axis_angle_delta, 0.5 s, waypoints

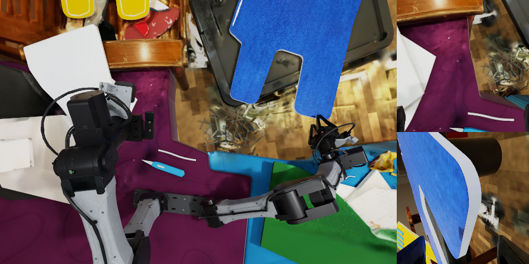R 361 -468 -7, 87 17 -47, -47 -4 -88, 60. L 283 138 317, 48 1 -88, 1 -100 -1, 98. Camera 215 -71 916, 7 5 -100, 11 -99 -5

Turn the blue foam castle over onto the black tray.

right position: 4.8 0.5 -2.1; rotation: -0.88 -0.48 0.06 1.6; gripper: 6.0
left position: 0.0 0.0 0.0
